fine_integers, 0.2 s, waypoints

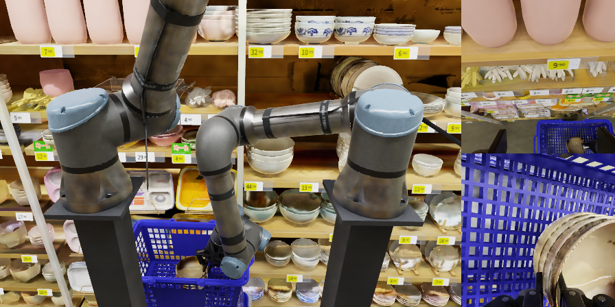R 304 107 -535, 4 34 -94, -13 93 33, 16. L 371 363 440, 49 2 -87, -2 -100 -3, 88. Camera -575 -18 399, 90 3 -44, 3 -100 0
30400,10721,-53513,-1904,30306,5302,1565,37108,36332,43963,-30119,370,-7809,8750

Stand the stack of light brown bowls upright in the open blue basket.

30377,10592,-53991,-1883,30310,5322,2,37109,36332,43963,-30120,370,-7809,8760
